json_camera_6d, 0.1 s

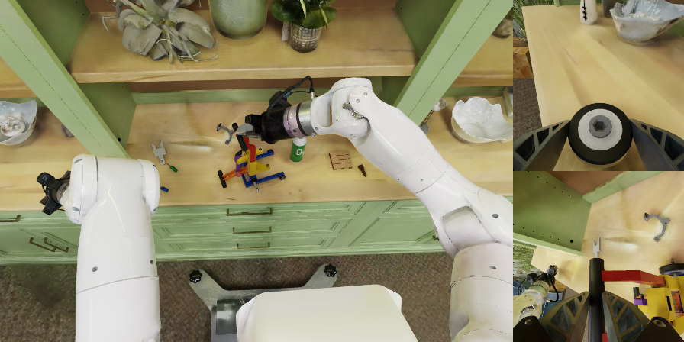R -40 -91 732, -77 8 63, 64 16 75, 15. L -619 53 863, -76 -7 65, 43 -80 42, 56. Camera 809, 0 -50 -87
{"right": {"position": [-0.040, -0.091, 0.732], "rotation": [0.041, -0.983, 0.180, 0.636, 0.164, 0.754], "gripper": 0.015}, "left": {"position": [-0.619, 0.053, 0.863], "rotation": [-0.487, -0.598, -0.637, 0.428, -0.799, 0.423], "gripper": 0.056}}

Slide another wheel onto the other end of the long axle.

{"right": {"position": [-0.040, -0.091, 0.731], "rotation": [0.040, -0.983, 0.179, 0.636, 0.163, 0.754], "gripper": 0.000}, "left": {"position": [-0.590, 0.045, 0.860], "rotation": [-0.557, -0.526, -0.643, 0.365, -0.850, 0.379], "gripper": 0.014}}
